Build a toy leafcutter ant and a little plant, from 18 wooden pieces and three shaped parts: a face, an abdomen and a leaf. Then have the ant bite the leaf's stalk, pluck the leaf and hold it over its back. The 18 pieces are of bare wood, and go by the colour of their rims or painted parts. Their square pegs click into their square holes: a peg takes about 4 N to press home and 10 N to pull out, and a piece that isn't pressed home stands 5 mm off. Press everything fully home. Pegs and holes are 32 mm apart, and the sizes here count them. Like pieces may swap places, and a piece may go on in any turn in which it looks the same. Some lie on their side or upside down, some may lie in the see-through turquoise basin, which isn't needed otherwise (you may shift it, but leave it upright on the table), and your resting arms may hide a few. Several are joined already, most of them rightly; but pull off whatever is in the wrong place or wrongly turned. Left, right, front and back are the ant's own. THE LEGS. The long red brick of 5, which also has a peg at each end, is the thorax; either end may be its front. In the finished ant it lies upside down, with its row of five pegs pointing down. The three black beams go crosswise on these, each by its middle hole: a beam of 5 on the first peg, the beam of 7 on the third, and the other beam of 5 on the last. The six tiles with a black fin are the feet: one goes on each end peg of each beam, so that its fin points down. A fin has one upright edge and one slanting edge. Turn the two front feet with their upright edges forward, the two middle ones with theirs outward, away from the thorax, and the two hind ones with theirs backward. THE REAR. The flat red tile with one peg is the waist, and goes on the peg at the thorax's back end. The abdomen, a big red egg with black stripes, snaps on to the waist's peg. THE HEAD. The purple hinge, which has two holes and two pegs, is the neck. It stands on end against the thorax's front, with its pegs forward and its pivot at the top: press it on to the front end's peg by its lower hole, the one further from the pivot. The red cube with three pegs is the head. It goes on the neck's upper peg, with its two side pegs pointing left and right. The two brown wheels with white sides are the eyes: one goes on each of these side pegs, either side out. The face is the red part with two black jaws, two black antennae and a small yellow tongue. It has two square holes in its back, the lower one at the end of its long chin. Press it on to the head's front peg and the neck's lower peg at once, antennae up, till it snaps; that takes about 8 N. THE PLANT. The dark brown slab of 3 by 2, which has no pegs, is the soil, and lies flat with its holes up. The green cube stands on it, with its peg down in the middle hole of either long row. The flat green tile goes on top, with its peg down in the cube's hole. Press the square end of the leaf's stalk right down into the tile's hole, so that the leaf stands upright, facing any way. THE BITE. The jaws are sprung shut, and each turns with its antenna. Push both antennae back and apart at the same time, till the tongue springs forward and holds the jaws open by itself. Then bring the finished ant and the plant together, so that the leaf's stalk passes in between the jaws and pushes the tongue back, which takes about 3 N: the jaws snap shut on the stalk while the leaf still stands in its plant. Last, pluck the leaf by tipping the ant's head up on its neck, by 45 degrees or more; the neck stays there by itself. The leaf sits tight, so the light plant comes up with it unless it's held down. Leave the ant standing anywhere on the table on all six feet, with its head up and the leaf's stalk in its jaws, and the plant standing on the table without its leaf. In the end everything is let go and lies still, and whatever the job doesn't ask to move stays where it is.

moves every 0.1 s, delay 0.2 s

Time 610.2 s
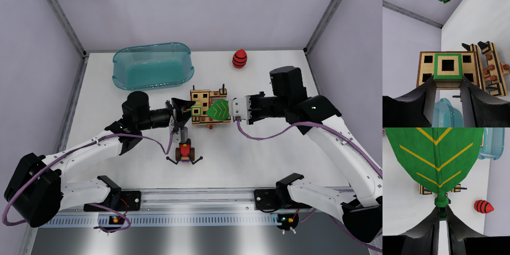C562 R537657353427558536490439578007 L506661356596513525501586449031

R468473477508490521493
R468468475509490523493
R474474480507492520493
R475473473506490521493
R475469471506488523493
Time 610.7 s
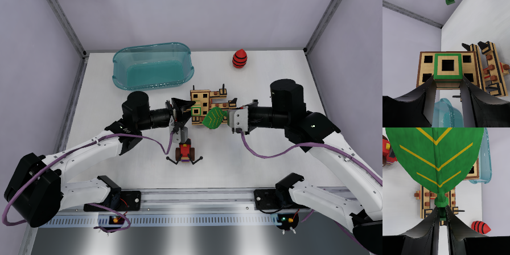C562 R527656342413540529494433574007 L506661356596513525501586449031

R479474477505490519493
R480474469505487520493
R480471466505487522493
R484475472505489519493
R486477466504487519493
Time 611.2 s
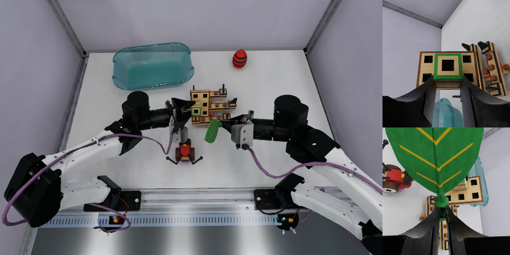C562 R522653334405524519497430571007 L506661356596513525501586449031

R488471464504486521493
R491474471504489518493
R491478464502486518493
R494477462502485519493
R496479468502488517493
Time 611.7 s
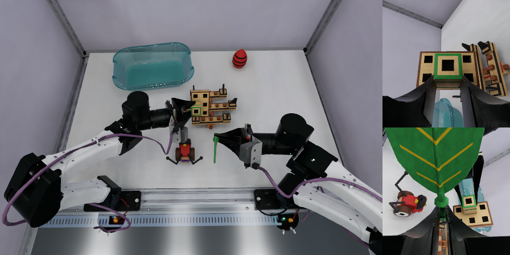C562 R519652321400508504497428569007 L506661356596513525501586449031

R492481471501485516493
R489480476500485516493
R484480488500485515493
R481478498500486514493
R480470516503489513493
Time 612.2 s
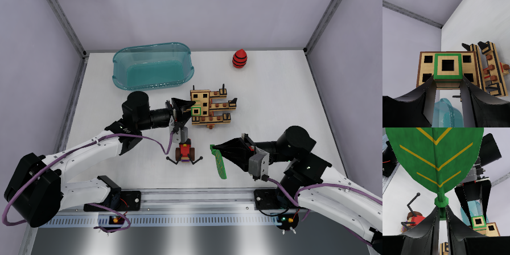C562 R516652311401495487495428570007 L506661356596513525501586449031

R481467527505493513493
R487464526507495513493
R490465526509495512493
R493466526511496512493
R494470528511497511493
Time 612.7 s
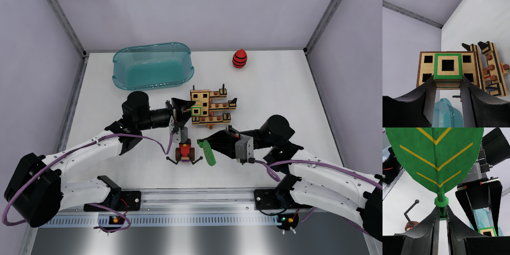C562 R508655322403492479490433574007 L506661356596513525501586449031

R495475519509497509493
R498477515508497508493
R500477513507498507493
R500479516506499507493
R499483516505500505493
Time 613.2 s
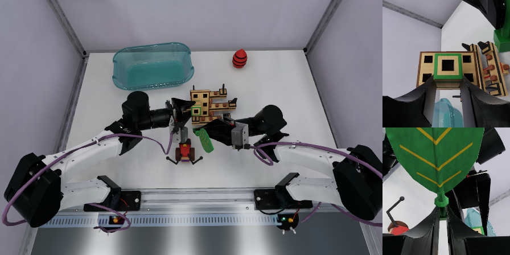C562 R506655331404488476491429570007 L506661356596513525501586449031

R499483513504499505493
R500482511504500505493
R499482511504500505493
R499484511504500504493
R499484512503500504493
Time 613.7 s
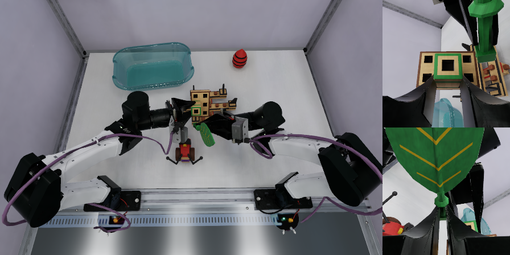C562 R506656334404488475491429569007 L506661356596513525501586449031

R499484512503501504493
R499484509503501504493
R498483506503501504493
R498482505503501504493
R498483505502501504493
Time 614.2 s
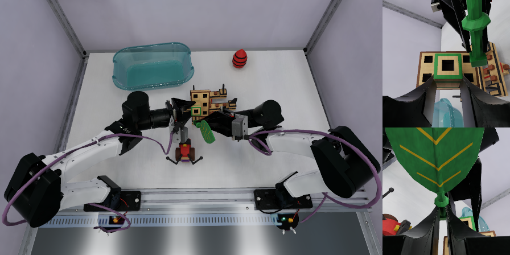C562 R507657337404488474491428569007 L506661356596513525501586449031

R498483505502501503493
R498483505502501503493
R498484505502501503493
R498484505501501503493
R498485506501502503493
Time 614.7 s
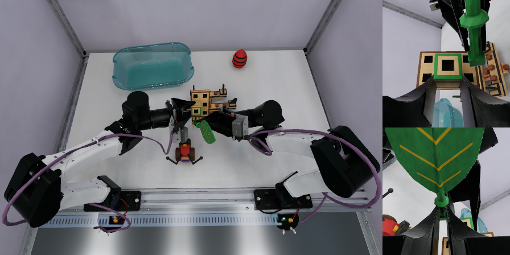C562 R507656336404488473491427568007 L506661356596513525501586449031

R498485506501502503493
R498485506501502503493
R498485506501502503493
R498484506501502503493
R498486505501502503493
R499490504
R500493503
R500493503
R500493503
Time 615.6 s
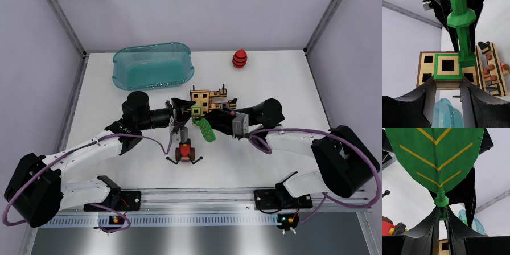C562 R506654337405487473491427567007 L506661356596513525501586449031

R500493503
R500493503
R500493503
R500494503
R500494502
R500496501
R500497500
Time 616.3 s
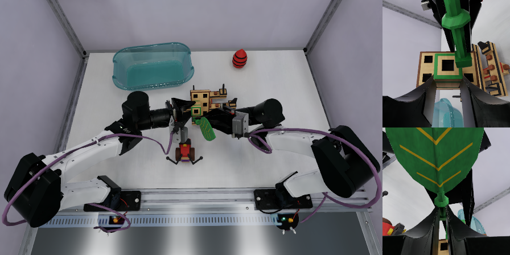C562 R506653338404486475493427568007 L506661356596513525501586449031

R500498500
R500498500
R500499504
R500499507500501500493
R500500510
R500504510
R500507510498501498493
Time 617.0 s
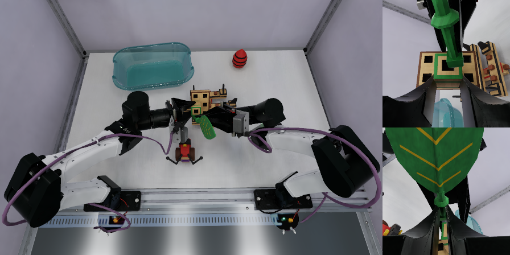C562 R506652339404485476495426567007 L506661356596513525501586449031

R500507509498501498493
R500505506
R499506506
R499508505498500497493
R499508504498500497493
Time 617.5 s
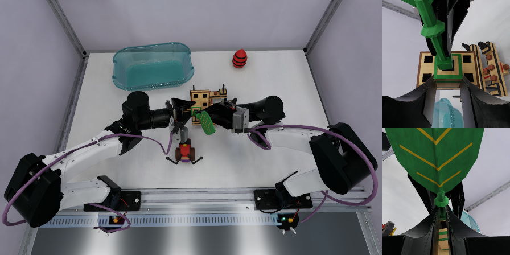C562 R506652342404485478496426567007 L506661356596513525501586449031

R499507503498500498493
R499507502
R499506502
R499506502
R499506502
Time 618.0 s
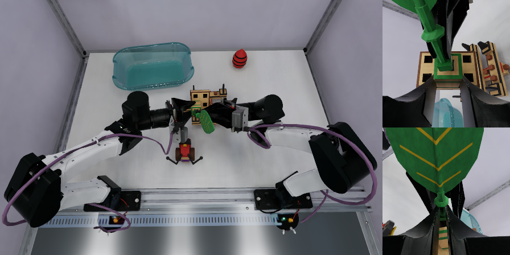C562 R506652343404485478496427568007 L506661356596513525501586449031

R499506502
R499506502
R499506502
R500504501
R500502500
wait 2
R501503502500499499493
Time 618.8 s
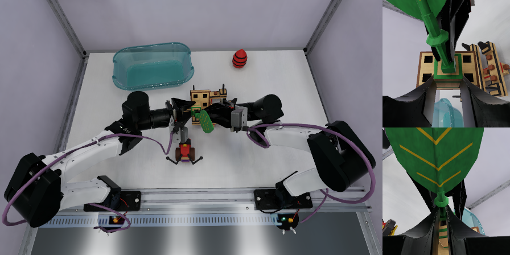C562 R506653343403485478495428569007 L506661356596513525501586449031

R502505504500498500493
R502505505499498500493 L502498498501501499490
R502505504498499500493 L503496496501503498490
R503502506497501500493 L504494493502504498490
R504500508497503500493 L505493491502506498490
R505497509499504501493 L505496490501506498490
R506494511500505501493 L505499489500506499490
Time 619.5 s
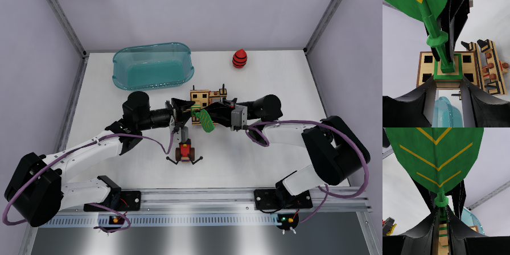C562 R506654344404485477495428569007 L506662357595514526501586449031

R507491513501506502493 L504504488498506500490
R508487515502507503493 L503508488497506501490
R508486515502507504493 L503511487496506502490
R508484516503508505493 L503513487495506502490
R507484516503508505493 L502514486495506502490
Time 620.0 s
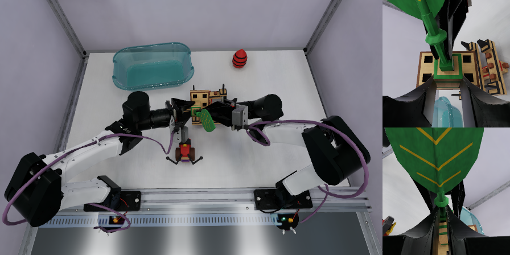C562 R507654345404486477494428569007 L506662357595514527501586449031

R506483515504508506493 L502515486494506503490
R506483516505509505493 L502514486495506503490
R506484516506510505493 L503514485495507503490
R505485516510513502493 L503513486495507502490
R504487517513517500493 L503512486495507502490
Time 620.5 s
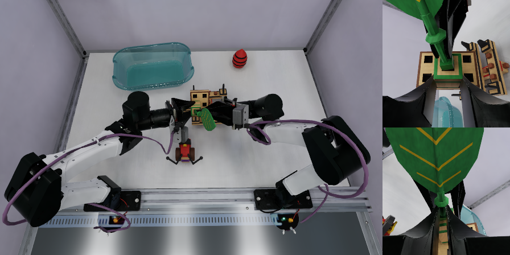C562 R507654345404486477494428570007 L506662357595514527501586449031

R503489517515519498493 L503511486496506502490
R502493518516521497493 L503510487496506502490
R501499520516522496493 L503509488496505502490
R500503520516522494493 L503506488497505501490
R500507520514521493493 L504502488498506500490
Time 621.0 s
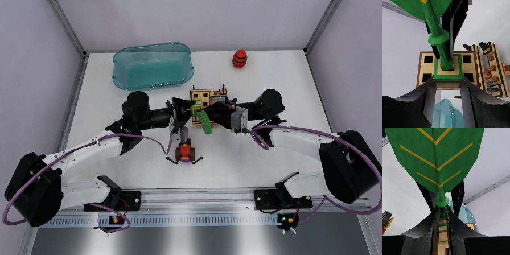C562 R507654344402492484496422562007 L506661356596512525502587450031

R501511520512520492493 L505498487500507499490
R504518523507520491493 L508490483502509497490
R505523525503519490493 L510483479504512495490
R506522523500517492493 L510481479505512495490
R509525526497517492493 L512476475506514494490
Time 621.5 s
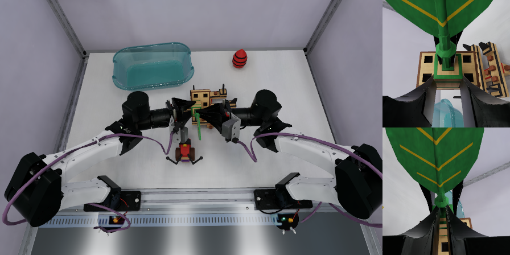C562 R506656345400500496498414551007 L506661356596513525502586450031

R510528528494517492493 L513472472507516493490
R512530530492518492493 L514469470508517492490
R513531531491519492493 L515466468509518491490
R514533533491520491493 L515464466510519490490
R514536534490521491493 L516462465510520490490
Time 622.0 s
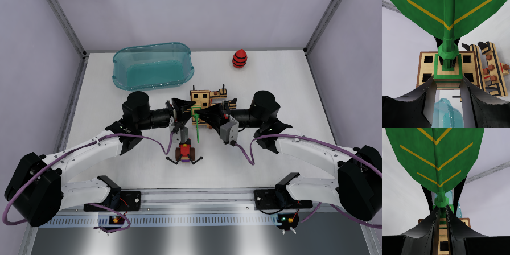C562 R505657345400502497497413549007 L506662356596514525501586449031

R515538536489522490493 L517460463511521489490
R516539537489522490493 L517459462511522489490
R516537536488521491493 L517459462511521489490
R516535536487520492493 L517459462511521489490
R516534536487520492493 L517459462511521489490
R516532535488520492493 L517459463511521489490
R516532535488520492493 L517459462511521489490
R516532535488520492493 L517459462511521489490
R516532535488520492493 L517459463511521489490
R516532535488520492493 L517459462511521489490
R516532535488520492493 L517459462511521489490
R516532535488520492493 L517459462511521489490
R516532535488520492493 L517459462511521489490
R516532535488520492493 L517459462511521489490
R512524526491515494493 L513469472509516492490
R508516518494510496493 L508480481506511495490
R504508509497505498493 L504490490503506497490
R500503502499501500493 L500500499500501500490
R500504503499501499521 L501499498
R500504503499501499521 L502498498
R500504503499501499519 L502497498
R500502501 L501497498
L502497498
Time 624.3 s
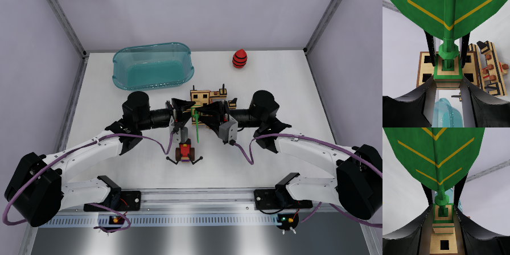C562 R505658346400502498497414550026 L506662356596514525501586449031

R500502501 L502497498
L502497498
R514501496 L502497498
R528501491 L502497498
R533501489 L502497498
R535494490494502499500 L501496498
R530490491488503498500 L501496499
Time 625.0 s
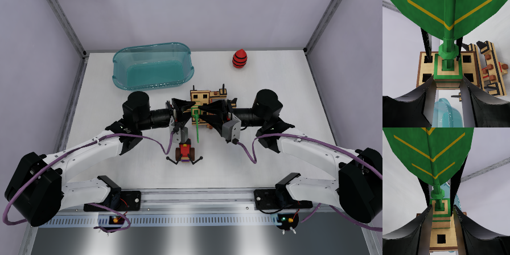C562 R513654348400500503501412548026 L506662356596514524501586449031

R522494492486502497500 L500497500
R516482496482504498500 L492499509498495499490
R510472500480505500500 L485502517495491498490
R506478500481505500500 L485502517495491498490
R504490499486503500500 L476505524492487498490
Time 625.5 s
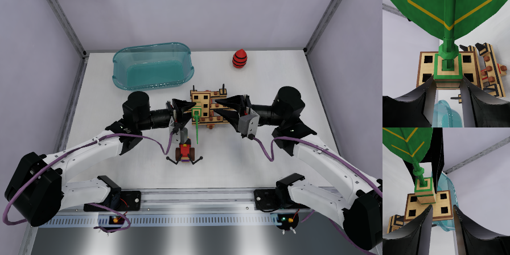C562 R520647349401502510504418556026 L506662356596514524501586448031

R502505496489501499500 L470508528489484497490
R501509496491499499500 L472509526489485497490
R501506496494499500500 L468511527488483496490
R500503496496499500500 L466511527487482496490
R500502495497499500500 L470509524489484496490
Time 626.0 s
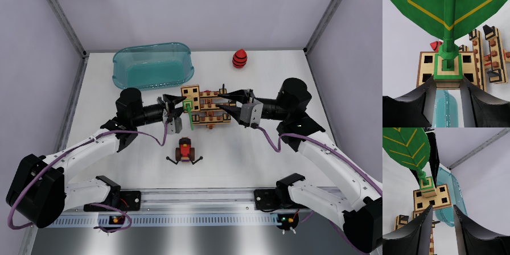C562 R522644349401504514506423564026 L497664364592515536510580441031

R499502495497498500500 L466509525489482495490
R499501495 L464510524488481495490
R499500495 L467510521489483495490
R499500495 L463509522489482494490
R499499495 L461510522488481493490
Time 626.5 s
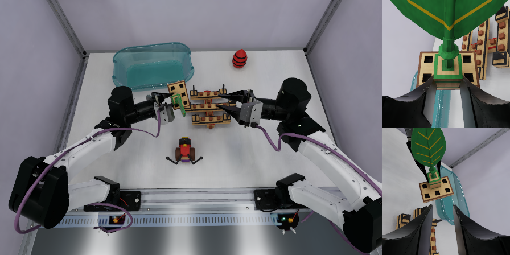C562 R522644350401505515506424565026 L484668372585516551526571435031

R499499495 L466509518490483494490
R499499495 L463508518490482493490
R499499495 L461509518489481493490
R499499495 L466507515491483494490
R499499496 L462509516491482493490
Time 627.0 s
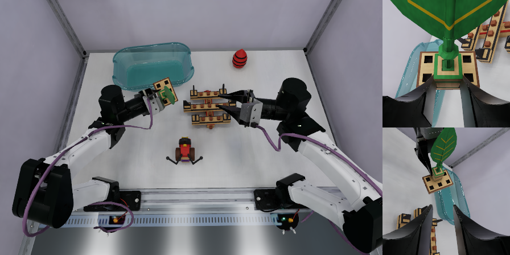C562 R522645350401505515506425565026 L472671378575518563542562433031

R499499496 L460512514490481492490
R499499496 L464511512491483492490
R499499496 L461512512491482491490
R499499496 L460513511491481491490
R499499496 L465512510492483492490
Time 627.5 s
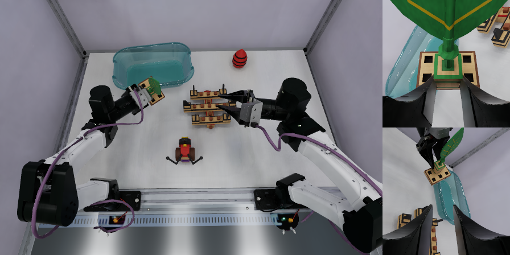C562 R522645350401505515506425566026 L461674381566519573556553436031

R499499496 L461514509492482491490
R499499496 L460516508493481490490
R499499496 L463514507494483491490
R500499497 L461516506494482491490
R500499498 L460514505494481490490
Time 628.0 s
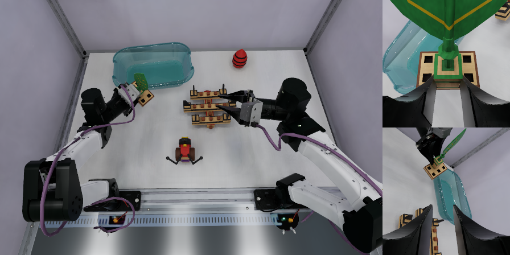C562 R522645349401505514506426567026 L448680383553522582571541443031

L464511504496483491490
L460513502495481490490
L459514501495481489490
L464511501497483491490
L461513498496481490490
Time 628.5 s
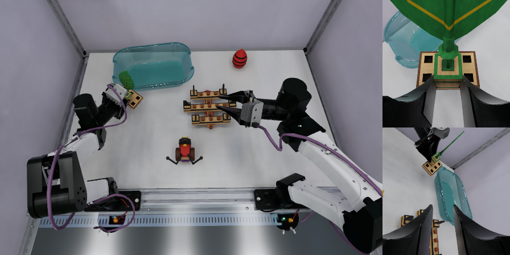C562 R522644349401505513505426567026 L436686383541523588584529454031

L460513496496480489490
L466509497498483491490
L462511495497481490490
L461513493498480489490
L466509494498483491490
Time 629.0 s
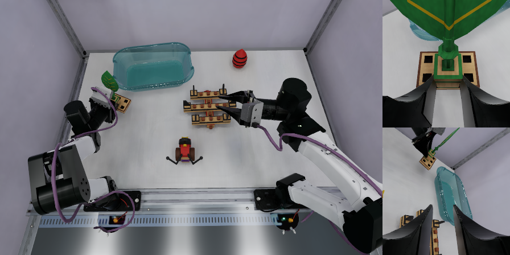C562 R522644349401505513505426567026 L423692381525525593594516470031

L464513491498481490490
L464513490499481489490
L468511491500483491490
L471517492500484492490
L478515495501487494490
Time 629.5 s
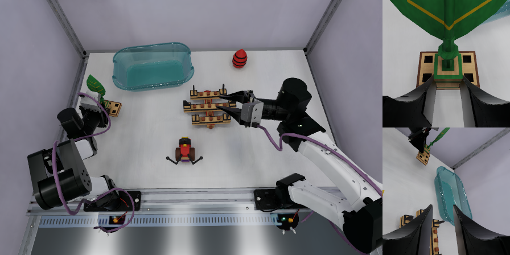C562 R522644349401505513505426567026 L412698377511528595599505487031

L479516495502488495490
L481511496502489497490
L485506499504492499490
L488503502505494500490
L489504502504495501490
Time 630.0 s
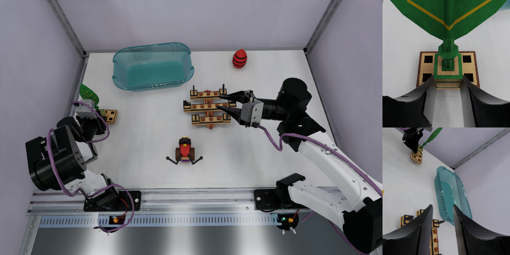C562 R522644349401505513505426567026 L408706375505530595600498495031

L491504501504495500490
L492501501504495501490
L492501501504495501490
L492502501503495501490
L492501501503495501490
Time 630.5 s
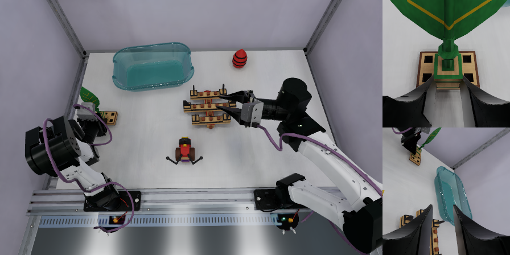C562 R522644349401505513505426567026 L408710375504529596600498496031

L492501500502495500490
L493500498501495500490
L493500498501496499490
L494500497500496499490
L493500498500496499490
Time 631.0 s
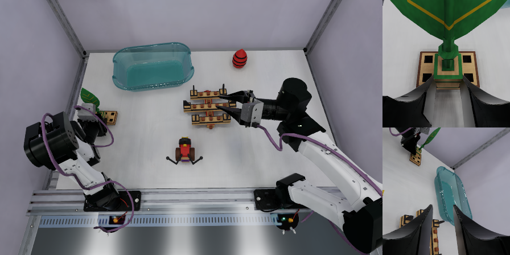C562 R522644349401505513505426567026 L407711376504527596600499496031

L494500498500496499490
L494500498500496499490
L494500498500496499490
L494500498500496499490
L494500498500496499490
L494500498500496499490
L495500498500496500490
L496500498
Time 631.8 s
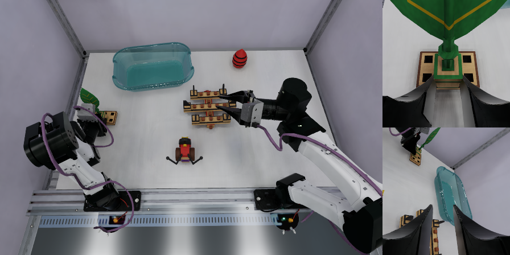C562 R522644349401505513505426567026 L406711375502527596600499498031

L498500499
hold
hold
hold
hold
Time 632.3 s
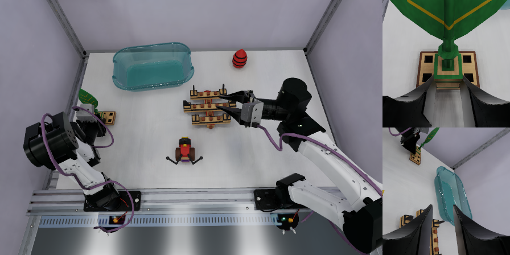C562 R522644349401505513505426567026 L406711375500527596600499500031

hold
L500500500500500500521
L500500500500500500521
L500500500500500500519
hold
hold
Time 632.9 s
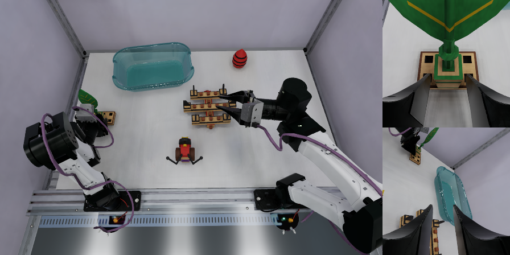C562 R522644349401505513505426567026 L405711375500527596600499501051

hold
hold
R498504511496502498524 L502496490
R497508522492504495524 L504491481
R496515535486506491518 L503486476
R496521542483508488500 L503483478
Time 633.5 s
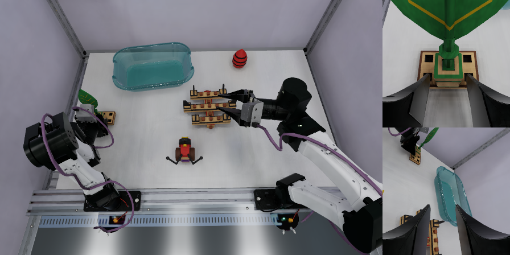C562 R521643350401505513505426567049 L405710373498527596600499502051

R498526535483507489500 L504492484498504499500
R500529534483507488500 L506498483495505497500
R501524534484507488500 L507502482494505497500
R501515528489506490500 L508503485494505497500
R502525529486506488500 L509506490495505498500
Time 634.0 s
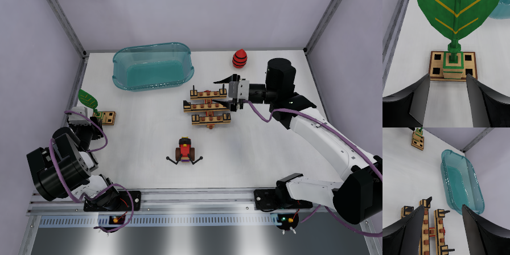C562 R519649364404520517502439579050 L403701367496522597600500505051

R504537525483505487500 L510513493494505497500
R504532522485505488500 L509514495494504498500
R505538523483505487500 L507511496495504499500
R506542521482504486500 L506509497496503499500
R505533517485503488500 L506507498497503500500
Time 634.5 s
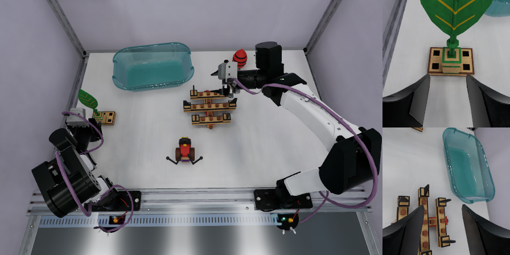C562 R518658376409536519500453589050 L404701365497525597600498503051

R507539518484503487500 L505505498498503500500
R510544514482503486500 L505505498498503500500
R508536511485502488500 L505505498498503500500
R510541511483502487500 L505505498498503500500
R512545508481501485500 L505505498498503500500
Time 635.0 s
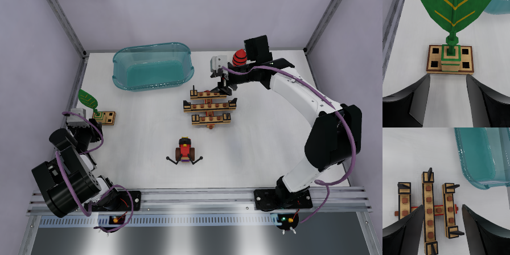C562 R519668385415550515498468595050 L404701365497525597600498503051

R510536505484501488500 L505505498498503500500
R511542503483500487500 L505504499498503500500
R513545496482500487500 L504504499499503501500
R511541497483499488500 L503502499
R506540495486499490500 L502501500
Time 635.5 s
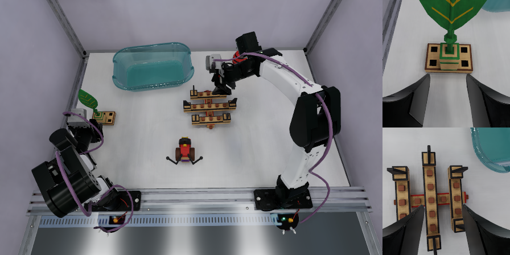C562 R522682390423564506496487599050 L405702364499526596600498502051

R502535491489499493500
R498529489492499495500
R495524490494499496500
R495524491495499497500
R494526491494499497500
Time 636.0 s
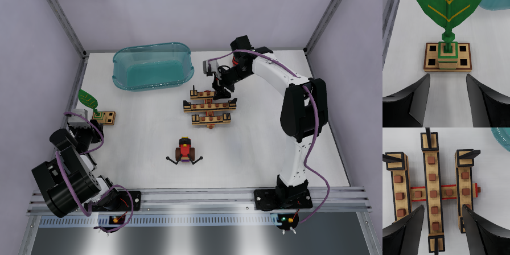C562 R523690391427569501496494600050 L405702364499526596600498501051

R494526490494499497500
R494526489494499497500
R495525488494499497500 L500498501
R495525488493500498500 L499498501
R496522489493500498500
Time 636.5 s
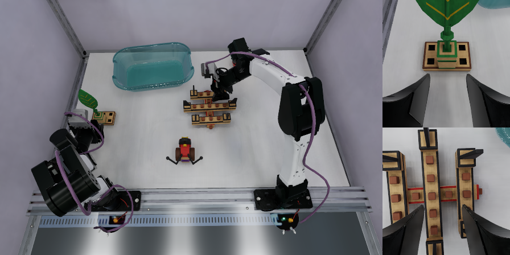C562 R522693391428570500495495600050 L406703364500527596600498500051

R496520489494500498500
R497518488494500498500
R497516488494500498500
R497515488494500498500
R497514488494500498500
